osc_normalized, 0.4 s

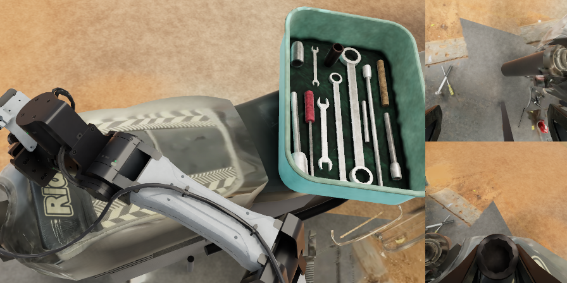R 408 141 143, 56 60 -57, 74 -67 1, 31. L 280 358 168, 46 1 -89, -1 -100 -2, 98. Camera 60 -7 752, 42 -24 -88, -26 -96 13

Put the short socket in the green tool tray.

[-0.023, -0.060, 0.193, 0.002, -0.002, 0.014, 1.00, 0.000, 0.000, 0.000, 0.000, 0.000, 0.000, -1.00]
